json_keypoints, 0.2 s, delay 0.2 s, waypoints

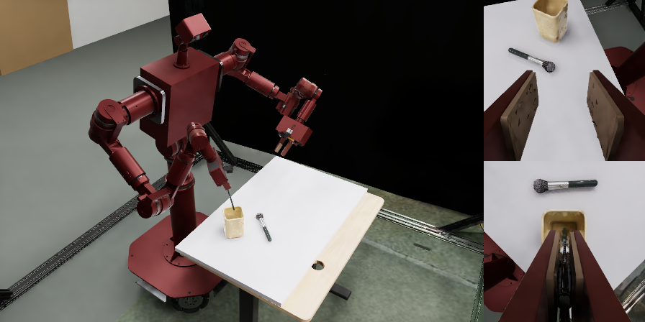R 403 -138 253, 26 29 -92, 74 -67 0, 4. L 452 171 271, -16 -68 -71, -97 23 0, 30. Base. Camera 1252 -1190 1293, -49 66 -56, 80 59 0
{"right": {"points": [371.6, -172.0, 363.5, 394.0, -129.5, 252.9, 411.9, -145.8, 252.9]}, "left": {"points": [471.6, 252.7, 356.1, 427.8, 176.5, 270.7, 476.7, 165.1, 270.5]}, "base": [0.0, 0.0, 0.000]}

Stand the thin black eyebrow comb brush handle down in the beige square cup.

{"right": {"points": [368.2, -171.6, 333.2, 393.2, -131.9, 222.3, 407.8, -145.6, 222.5]}, "left": {"points": [471.3, 252.2, 356.8, 427.8, 176.0, 271.2, 477.1, 164.9, 270.9]}, "base": [-0.1, 0.0, 0.000]}
